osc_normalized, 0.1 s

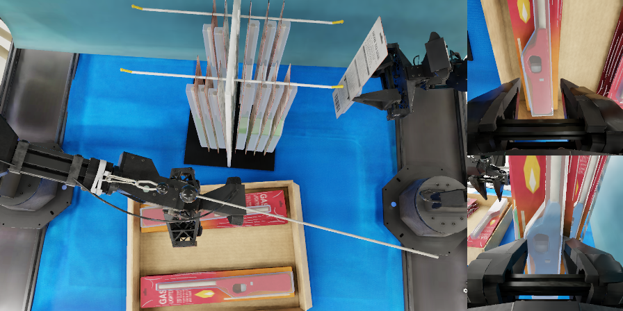R 216 -247 207, -17 98 -10, 98 18 7, 36. L -49 84 106, 0 1 -100, -99 -12 0, 50. Camera -141 -16 916, 27 1 -96, 6 -100 1

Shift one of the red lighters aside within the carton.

[0.019, 0.004, -0.023, 0.005, 0.011, -0.030, 1.00, 0.001, 0.003, -0.001, 0.000, 0.000, 0.000, -0.42]
